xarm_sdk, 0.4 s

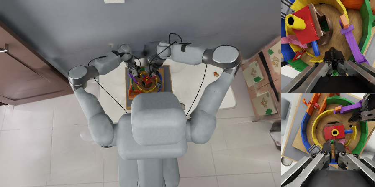R 436 -44 240, -10 23 -97, 92 38 -1, 8. L 475 39 146, -17 -29 -94, -28 93 -24, 0. Camera -43 50 1316, 31 -1 -95, -5 -100 0
right.set_servo_cartesian([436.0, -43.8, 240.1, -179.4, -14.4, 112.4])
right.set_gripper_position(72)
left.set_servo_cartesian([475.3, 39.4, 145.8, -165.7, -14.1, -166.6])
left.set_gripper_position(0)

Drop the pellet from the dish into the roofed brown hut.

right.set_servo_cartesian([438.6, -29.4, 234.5, -179.2, -15.0, 111.1])
right.set_gripper_position(42)
left.set_servo_cartesian([475.3, 39.4, 145.8, -165.7, -14.1, -166.5])
